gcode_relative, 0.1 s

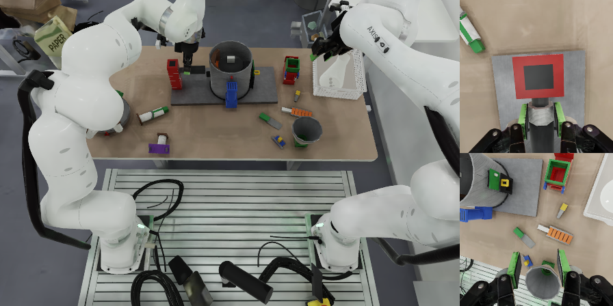R 499 -293 302, 23 29 -93, 22 -94 -24, 46. L 605 183 124, -1 18 -98, 100 3 0, 33. Camera -192 25 1009, 43 -2 -91, 0 -100 2

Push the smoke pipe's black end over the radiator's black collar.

T1 G91 G1 X0.0 Y0.0 Z0.0 A0.0 B0.0 C0.0 S45.4
T2 G91 G1 X-0.3 Y0.2 Z-3.2 A0.0 B0.0 C0.0 S0.0
